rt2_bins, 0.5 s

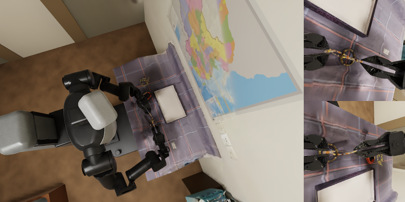R 332 -127 62, 0 76 -65, 100 0 -1, 6. L 326 -2 51, 19 -61 -77, -95 -32 3, 6. Camera 294 -182 1309, 7 21 -98, 95 -32 0

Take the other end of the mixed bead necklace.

0 127 125 130 128 128 128 255 129 124 139 111 117 66 255
